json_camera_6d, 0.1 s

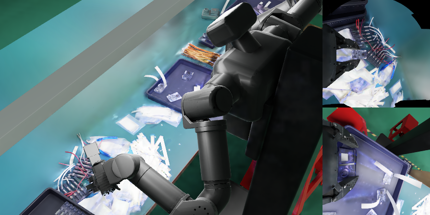R 293 -68 1847, -3 93 38, -100 -6 7, 104. L -227 286 1458, -22 30 93, 89 -32 31, 40. Camera 1253, 0 -71 -70
{"right": {"position": [0.293, -0.068, 1.847], "rotation": [-0.089, 0.372, -0.924, -0.996, -0.060, 0.072], "gripper": 0.104}, "left": {"position": [-0.227, 0.286, 1.458], "rotation": [-0.393, -0.898, 0.199, 0.894, -0.322, 0.312], "gripper": 0.040}}

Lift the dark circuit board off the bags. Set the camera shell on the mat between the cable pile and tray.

{"right": {"position": [0.282, -0.094, 1.824], "rotation": [-0.085, 0.363, -0.928, -0.996, -0.065, 0.066], "gripper": 0.087}, "left": {"position": [-0.228, 0.262, 1.442], "rotation": [-0.360, -0.912, 0.198, 0.909, -0.296, 0.293], "gripper": 0.027}}
